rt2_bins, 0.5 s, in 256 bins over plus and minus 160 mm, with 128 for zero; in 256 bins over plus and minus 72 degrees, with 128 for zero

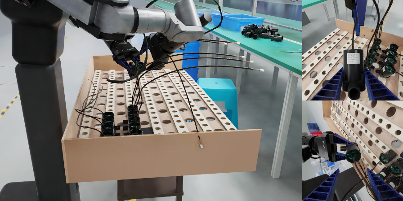R 345 -51 283, -38 71 -59, 29 -51 -81, 64. L 316 23 232, 44 -77 -46, -87 -50 1, 45. Camera 240 -1157 558, 11 92 -37, 99 -12 0

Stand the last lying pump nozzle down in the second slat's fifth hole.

0 126 132 126 129 129 127 93 126 122 130 127 127 126 255
